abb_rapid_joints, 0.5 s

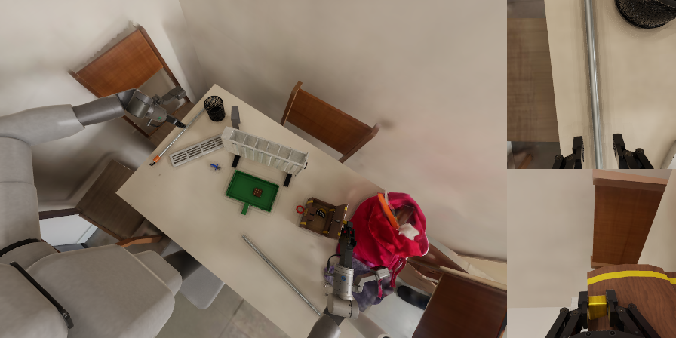R joints 1 50 -2 -68 127 38 21, 543 -439 164, 92 40 -1, 1 -5 -100, 18. L joints -88 59 107 -79 -122 48 28, 516 375 62, 31 -1 -95, -1 -100 0, 30. Camera 353 -161 871, 22 16 -96, 58 -81 0
T_ROB_R: MoveAbsJ [0.6,50.3,-2.5,-67.7,126.7,38.0,21.0], vmax, fine, tool0;
T_ROB_R: g_MoveTo 18.0;
T_ROB_L: MoveAbsJ [-87.6,58.7,106.8,-79.0,-121.7,48.3,28.4], vmax, fine, tool0;
T_ROB_L: g_MoveTo 30.4;

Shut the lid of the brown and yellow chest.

T_ROB_R: MoveAbsJ [-5.4,52.6,-2.2,-78.4,113.4,24.7,23.1], vmax, fine, tool0;
T_ROB_R: g_MoveTo 10.8;
T_ROB_L: g_MoveTo 29.9;
